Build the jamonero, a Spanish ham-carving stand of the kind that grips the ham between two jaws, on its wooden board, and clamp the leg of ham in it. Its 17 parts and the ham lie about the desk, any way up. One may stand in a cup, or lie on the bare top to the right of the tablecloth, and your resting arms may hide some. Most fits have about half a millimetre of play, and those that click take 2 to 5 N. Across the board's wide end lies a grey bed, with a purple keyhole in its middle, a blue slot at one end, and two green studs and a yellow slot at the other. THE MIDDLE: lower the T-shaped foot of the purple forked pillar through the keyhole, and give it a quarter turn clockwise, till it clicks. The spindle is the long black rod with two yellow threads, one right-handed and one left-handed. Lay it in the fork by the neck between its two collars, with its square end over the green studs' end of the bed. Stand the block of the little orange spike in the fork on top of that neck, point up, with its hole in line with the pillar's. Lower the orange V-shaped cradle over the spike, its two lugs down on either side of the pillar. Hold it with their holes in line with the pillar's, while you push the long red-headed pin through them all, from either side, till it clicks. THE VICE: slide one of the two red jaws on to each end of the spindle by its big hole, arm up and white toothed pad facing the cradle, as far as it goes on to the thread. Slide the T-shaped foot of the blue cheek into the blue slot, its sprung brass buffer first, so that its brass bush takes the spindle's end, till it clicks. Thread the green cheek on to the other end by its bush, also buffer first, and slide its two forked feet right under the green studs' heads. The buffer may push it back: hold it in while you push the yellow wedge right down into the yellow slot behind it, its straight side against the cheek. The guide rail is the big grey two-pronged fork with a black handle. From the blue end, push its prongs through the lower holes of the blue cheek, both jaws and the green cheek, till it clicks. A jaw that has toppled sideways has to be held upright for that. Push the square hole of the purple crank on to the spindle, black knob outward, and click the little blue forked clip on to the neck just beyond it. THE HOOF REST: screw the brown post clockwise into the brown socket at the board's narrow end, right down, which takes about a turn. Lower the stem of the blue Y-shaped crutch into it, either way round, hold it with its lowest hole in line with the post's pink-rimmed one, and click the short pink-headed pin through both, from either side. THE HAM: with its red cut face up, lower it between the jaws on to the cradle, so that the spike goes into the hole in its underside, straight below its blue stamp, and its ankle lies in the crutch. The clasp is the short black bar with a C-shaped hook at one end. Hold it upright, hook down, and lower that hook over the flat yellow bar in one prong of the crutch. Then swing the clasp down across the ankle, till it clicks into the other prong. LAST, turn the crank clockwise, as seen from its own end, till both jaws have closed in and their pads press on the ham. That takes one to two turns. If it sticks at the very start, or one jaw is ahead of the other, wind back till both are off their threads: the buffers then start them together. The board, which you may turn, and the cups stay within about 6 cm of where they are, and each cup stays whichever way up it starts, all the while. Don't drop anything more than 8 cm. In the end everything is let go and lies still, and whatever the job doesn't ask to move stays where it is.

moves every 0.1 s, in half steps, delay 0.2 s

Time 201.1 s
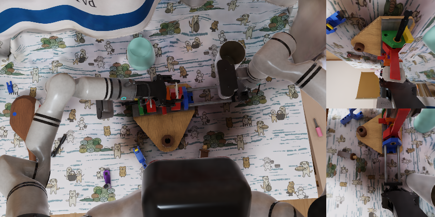C578 R559731311498600499487500599016e598644275 L512708306586550511488500599051e427667246

R492500499
R492500499
R492500499
R492500499
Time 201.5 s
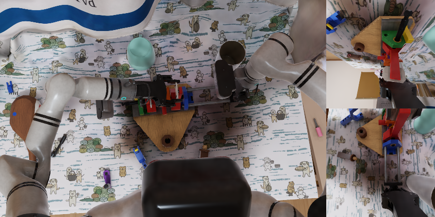C578 R558731311498600499487500599016e598644276 L512708306586550511488500599051e427667246

R492500499
R494500500
R494500500
R494500500
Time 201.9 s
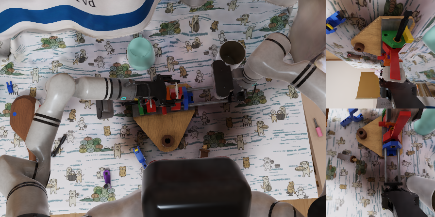C578 R557731311498600499487500599016e597644276 L512708306586550511488500599051e427667246

R492500499
R490500499
R492500499
R489500500
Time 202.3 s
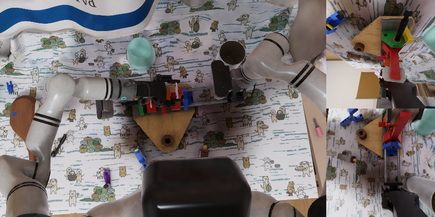C578 R556731311499600499487501599016e596644277 L512708306586550511488500599051e427667246

R487500500
R485500499
R485500499
R484500498
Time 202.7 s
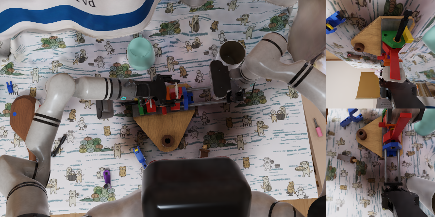C578 R556731311499600499487501599016e595644277 L512708306586550511488499599051e427667246

R482502498
R481502500
R479500499
R500500500500500500490
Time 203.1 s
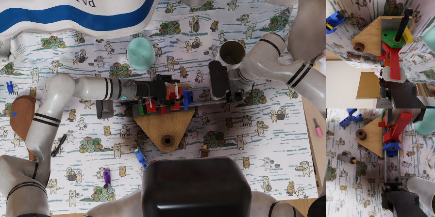C578 R555731311500600499488501599016e595644277 L512708306586550511488500599051e427667246

hold
hold
hold
L500500500500500500514
L500498500500500500509
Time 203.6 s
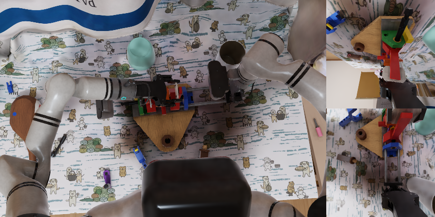C578 R555731311500600499488501599016e595644277 L512708306586550511488500599051e427667246

L500498500500500500507
hold
hold
hold
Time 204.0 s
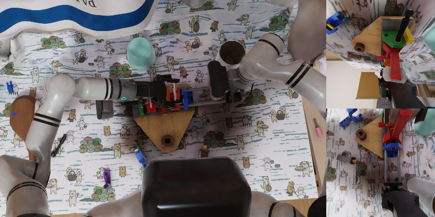C578 R555731311500600499487501599016e595644277 L512708305586550510488500599059e426667246

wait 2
L479486499
L459476496
L428456487504500501500
L410440478508500501500
L391470473512498502500
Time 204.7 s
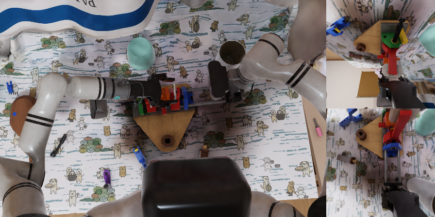C578 R555731311500600499487501599016e595644277 L507703305586550511488499599059e423666245

L382506473514498503500
L423568483511498504500
L467612497508498501500
L496580499503498499468e533528491
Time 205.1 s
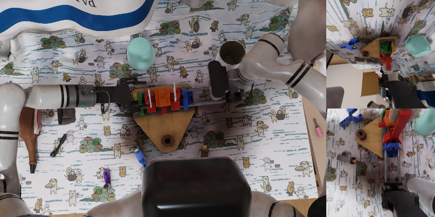C578 R555731311500600499487501599016e595644277 L487700300585550516489488599059e414663236

L503524499498498499468e518514496
L504498499501500498478
L503502499500500500494
hold
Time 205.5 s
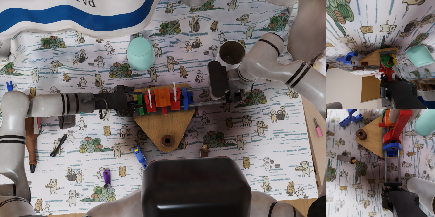C578 R555731311500600499487501599016e595644277 L484712300585550518488486598031e417667234

hold
hold
L510506501
L518512502
L520512503
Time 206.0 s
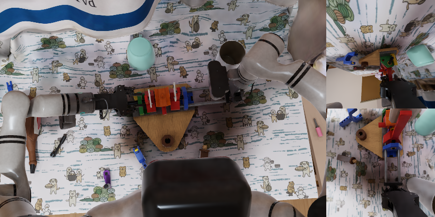C578 R555731311500600499487501599016e595644277 L485712300585550518488486598027e418667234

L518508504
L515506505
L511506504
L510506501
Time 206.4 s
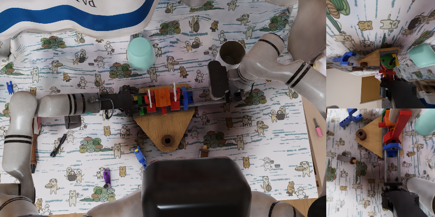C578 R555731311500600499487501599016e595644277 L488714301585550518488486598027e420668234

L512506502
L512506502
L508504503498500499472
L502502501498500499472
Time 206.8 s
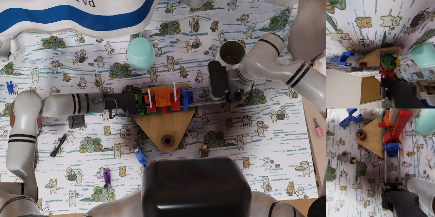C578 R555731311500600499487501599016e595644277 L490716301585550518488486598027e421669234

L500500500500500500481
L500500500500500500481
L500500500500500500481
hold
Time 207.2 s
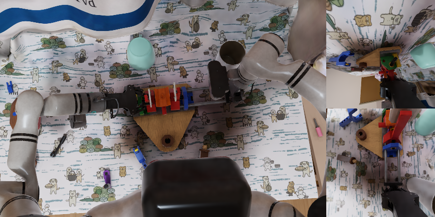C578 R555731311500600499487501599016e595644277 L491716301585550517488486598020e421669236

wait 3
L501500504486500497490
L499500510470500496490
L498500506479502499490
L498500499493502502490
hold
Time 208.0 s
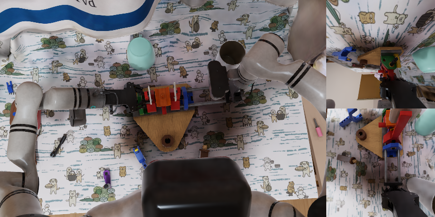C578 R555731311500600499487501599016e595644277 L491716303586549512487498599020e421667240

hold
hold
R496500499
R494500500501500503490
R492498499
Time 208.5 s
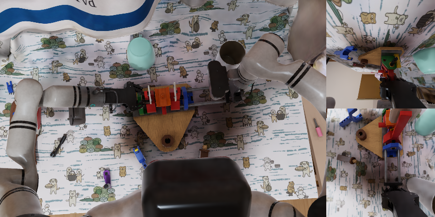C578 R555731311500600499488501599016e595644277 L491716303586550511487500599020e421666242

R491498501501500504490
R493500502
R492500499
R492500499
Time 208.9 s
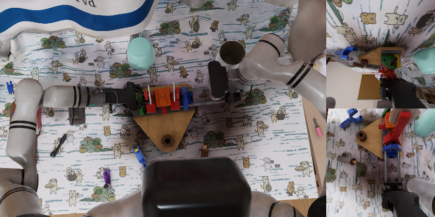C578 R554731311498600500487500599016e595645277 L491716303586550511487500599020e421666242

R490500499
R488500498
R490500499
R492500499
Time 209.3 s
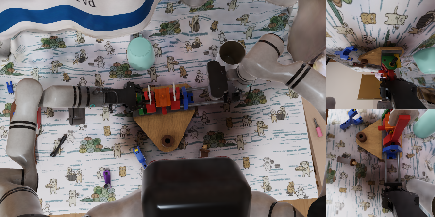C578 R553731310498600500488500599016e595645277 L491716303586550511487500599020e421666242

R492502499
R490502499
R490502499
R490500499
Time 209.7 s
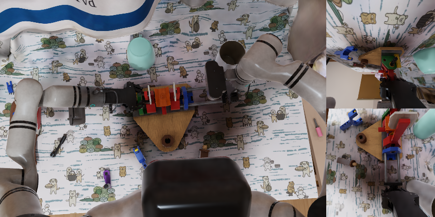C578 R552731310498600500488500599016e594645277 L491716303586550511487500599020e421666242

R492500499
R492502499
R492502499
R490502499
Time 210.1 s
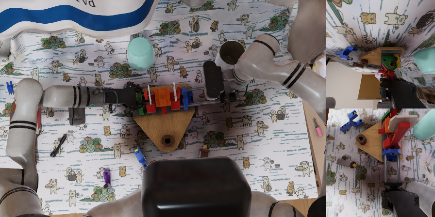C578 R550731310498600500488500599016e593645278 L491716303586550511487500599020e421666242

R492502499
R492500497
R492500497
R492502499
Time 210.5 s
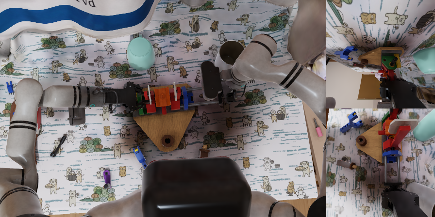C578 R549731310498600500488500599016e592645278 L491716303586550511487500599020e421666242

R490502499
R492502499
R492500499
R492500499
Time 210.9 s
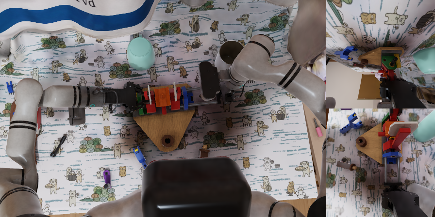C578 R548731310498600500488500599016e591645278 L491716303586550511487500599020e421666242

R492502497
R492502497
R492502499
R490500499
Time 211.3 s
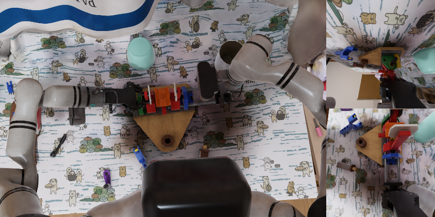C578 R547731310498600500488500599016e591645279 L491716303586550511487500599020e421666242

R492502499
R492502499
R492502499
R492500499
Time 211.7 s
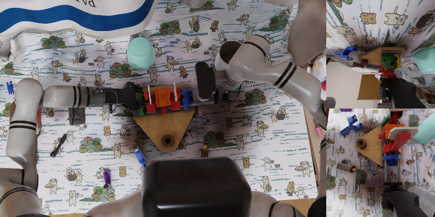C578 R545731310498600500488500599016e590645279 L491716303586550511487500599020e421666242

R492500499
R492502499
R492502499
R492502499
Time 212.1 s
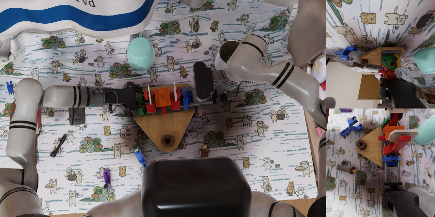C578 R544731309498600500488500599016e589646279 L491716303586550511487500599020e421666242

R492502499
R492502499
R492500499
R492500499
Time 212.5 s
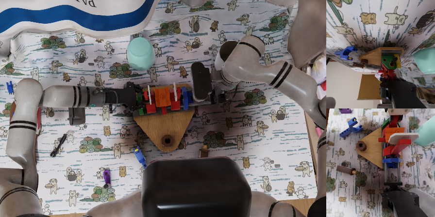C578 R543731309498600500488500599016e588646280 L491716303586550511487500599020e421666242

R492502499
R492502499
R492502497
R492502497
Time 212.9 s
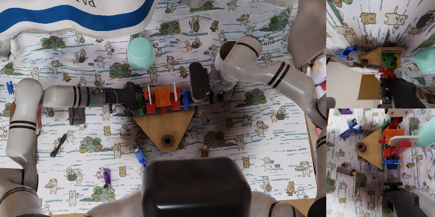C578 R542731309498600500488500599016e587646280 L491716303586550511487500599020e421666242

R492500499
R492500499
R492502499
R492502499
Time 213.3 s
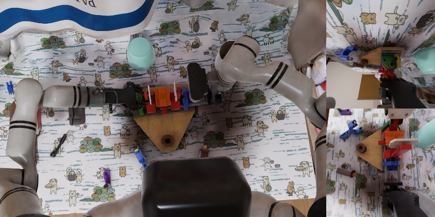C578 R540731309498600500488500599016e586646280 L491716303586550511487500599020e421666242

R492502499
R492502497
R492500499
R492500499
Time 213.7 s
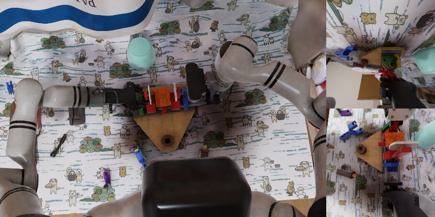C578 R539731309498600500488500599016e585646281 L491716303586550511487500599020e421666242

R492502499
R492502499
R492502499
R492502499
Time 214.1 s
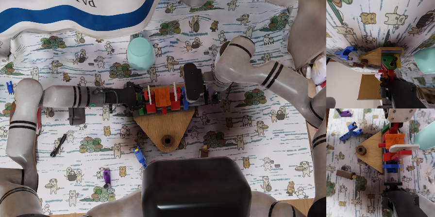C578 R538731309498600500488500599016e584646281 L491716303586550511487500599020e421666242

R492500499
R492500499
R492502497
R492502499
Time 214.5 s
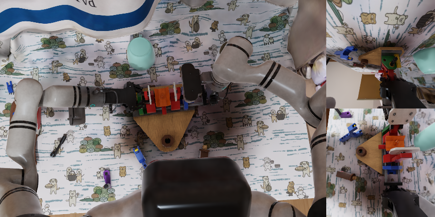C578 R536731309498600500488500599016e583646281 L491716303586550511487500599020e421666242

R492502499
R492502499
R492502499
R492500499
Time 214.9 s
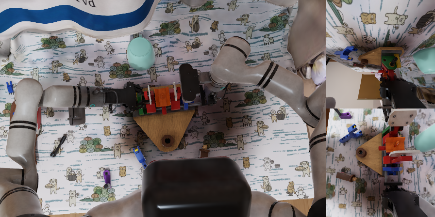C578 R535731308498600500488500599016e582646281 L491716303586550511487500599020e421666242

R494500500
R494502500
R492502499
R490502499
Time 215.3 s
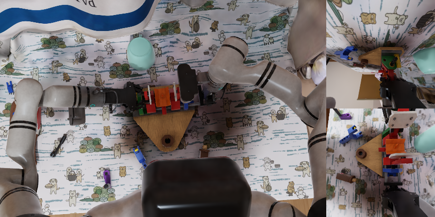C578 R534731308498600500488500599016e581646282 L491716303586550511487500599020e421666242

R492502499
R492500499
R494500500
R494502500
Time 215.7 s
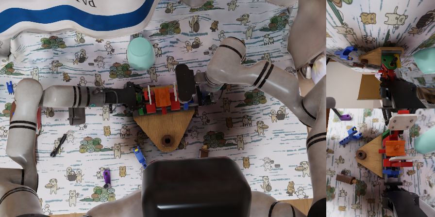C578 R533731308498600500488500599016e580646282 L491716303586550511487500599020e421666242

R492502499
R490502499
R492502499
R492502499
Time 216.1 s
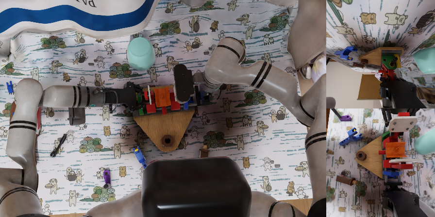C578 R532731308498600500488500599016e579646282 L491716303586550511487500599020e421666242

R494500500
R492500499
R492502499
R492502499
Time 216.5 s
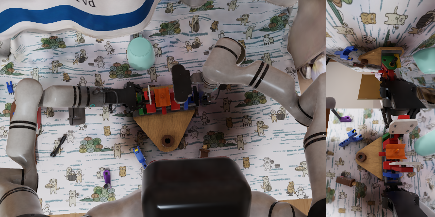C578 R531731308498600500488500599016e578646282 L491716303586550511487500599020e421666242

R492502499
R490502499
R492500499
R492500499
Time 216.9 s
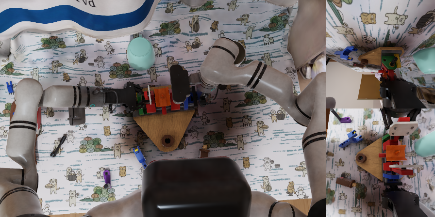C578 R529731308498600500488500599016e577646282 L491716303586550511487500599020e421666242

R492502499
R492502499
R492502499
R490500499
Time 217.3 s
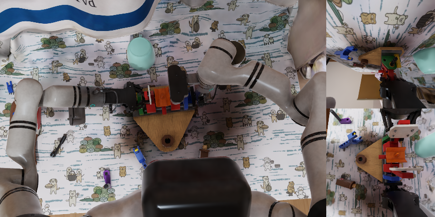C578 R528731307498600500488500599016e576646283 L491716303586550511487500599020e421666242

R490500499
R492502499
R492502499
R489502500
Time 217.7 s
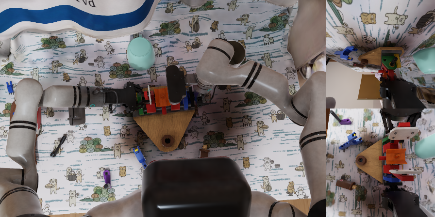C578 R527731307498600500488500599016e575646283 L491716303586550511487500599020e421666242

R489500500
R492500499
R492500499
R487500500
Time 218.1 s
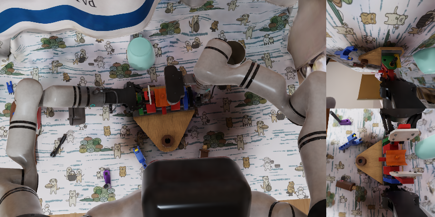C578 R526731307498600500488500599016e574646283 L491716303586550511487500599020e421666242

R485500499
R484502498
R484500498
R484500498501498504490
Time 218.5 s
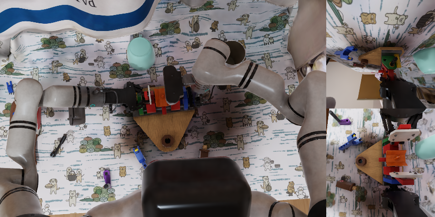C578 R526731307499600500488500599016e573646283 L491716303586550511487500599020e421666242

R485500499
R484500498
R482500498
R484500498
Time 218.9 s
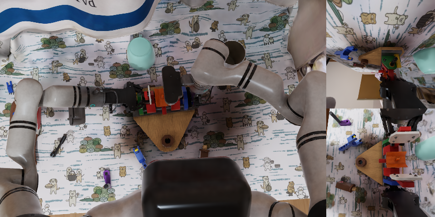C578 R525731307498600500487500599016e573646283 L491716303586550511487500599020e421666242

R485500499
R485500499
R500500500500500500490
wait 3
R498500499500500500514 L500500500500500500514
R498500499500500500507 L500498500500500500507
R498500499500500500505 L500498500500500500506
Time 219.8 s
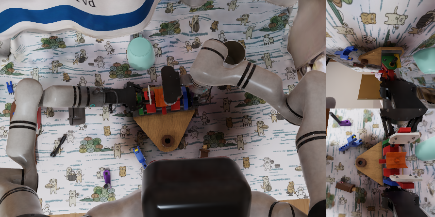C578 R524731307498600500487500599016e572646283 L491716303586550511487500599020e421666242

L502494501
L502496501
L502496501
L501496503
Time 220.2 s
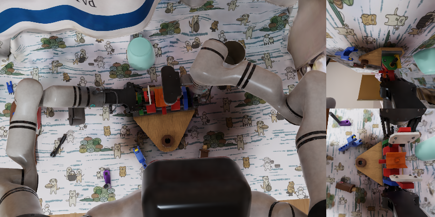C578 R524731307499600500488500599023e572646283 L490716302586551511488500599027e421666242

L501496503
L501494503
L504494501
L504494501
L501494503
L501496503
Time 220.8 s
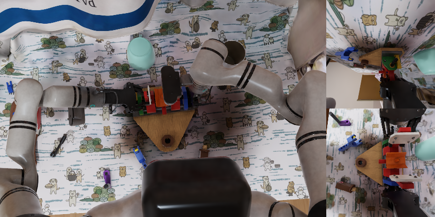C578 R524731307499600500488500599023e572646283 L490716302585551511488500599027e421666242

L501496503
L504494501
L504494501
L503494503
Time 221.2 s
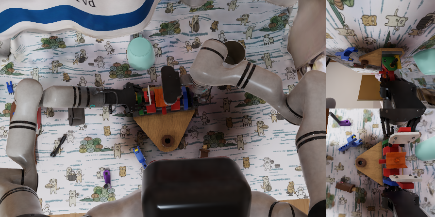C578 R524731307499600500488500599022e572646283 L490717302585551511487500599027e421666242

L501494503
L503494503
L504494501
L504494501
L503494503
L501494503
L501494503
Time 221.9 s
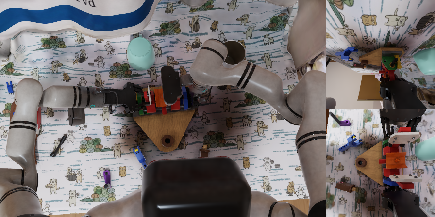C578 R524731307499600500488500599022e572646283 L490716302585551511488500599027e421666242

L503494503
L504494501
L504494501
R500478500 L481482500
R500454500 L461472497
R527426501501500509500 L451484476507516509505
R558412499502500513500 L453502453513534522505
R600412500503504516500 L457512442516546527500
